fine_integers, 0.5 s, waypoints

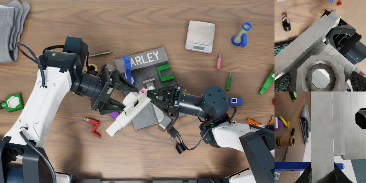R 267 1 181, 26 97 -4, 4 3 100, 20. L 242 62 229, -16 -87 -47, 54 -48 70, 66. Camera 22 38 925, 33 0 -95, 0 -100 0
26671,123,18112,3090,21355,20571,1990,24217,6152,22856,20392,4980,-5200,6582

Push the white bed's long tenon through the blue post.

26683,116,18119,3070,21361,20575,0,24230,6149,22799,20415,4980,-5191,0
